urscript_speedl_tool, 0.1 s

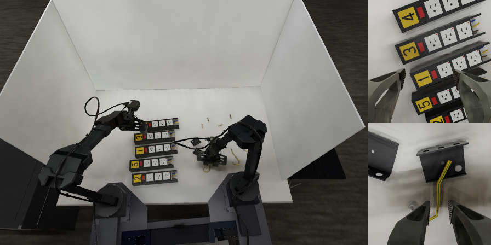R 118 1045 330, 1 100 -2, 98 -1 -19, 21. L -252 888 462, 15 97 19, 96 -10 -25, 68. Camera 1071, -2 87 49, 100 2 0

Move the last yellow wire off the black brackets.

speedl(in_tool([0.001, 0.003, 0.017, 0.00, 0.00, 0.00]), a=5) # right
rq_move(173) # right
speedl(in_tool([0.000, 0.000, 0.000, 0.00, 0.00, 0.00]), a=5) # left
rq_move(0) # left
